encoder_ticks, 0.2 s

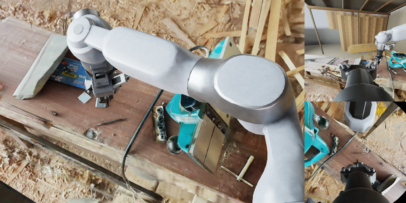R joints -150 -89 100 55 -8 45 -67, 573 55 56, 2 2 -100, -18 98 2, 11. L joints 100 -62 -73 -136 -41 33 21, 420 330 258, 93 -26 -25, -26 -96 0, 90. Camera 121 -26 941, 44 -4 -90, -10 -100 0
339,1030,3185,2670,1958,2558,1290,11,3184,1345,1216,506,1577,2428,2284,90

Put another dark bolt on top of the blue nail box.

334,1037,3189,2668,1934,2545,1325,0,3184,1345,1216,506,1577,2428,2284,90
